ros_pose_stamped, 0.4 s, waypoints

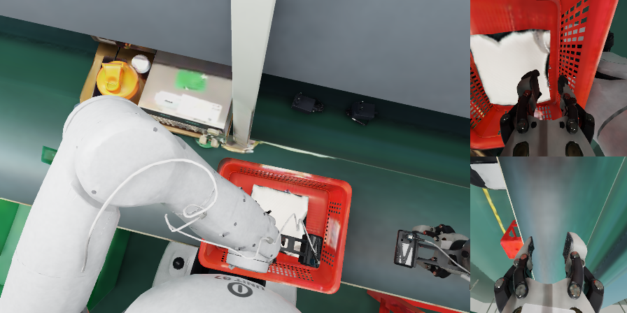R 251 -399 172, 0 14 -99, 100 1 0, 59. L 158 -84 88, -11 -30 -95, -99 -1 12, 34. Camera 229 30 897, 17 4 -98, 23 -97 0
right_pose: {position: {x: 0.2512, y: -0.3993, z: 0.1725}, orientation: {x: -0.703, y: -0.708, z: -0.051, w: 0.051}}
right_gripper: {position: 0.0593}
left_pose: {position: {x: 0.1580, y: -0.0842, z: 0.0876}, orientation: {x: 0.708, y: -0.686, z: 0.066, w: 0.150}}
left_gripper: {position: 0.0336}

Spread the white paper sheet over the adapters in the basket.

right_pose: {position: {x: 0.2514, y: -0.3993, z: 0.1726}, orientation: {x: -0.702, y: -0.708, z: -0.051, w: 0.050}}
right_gripper: {position: 0.0595}
left_pose: {position: {x: 0.1894, y: -0.0235, z: 0.1457}, orientation: {x: 0.706, y: -0.689, z: 0.076, w: 0.144}}
left_gripper: {position: 0.0441}
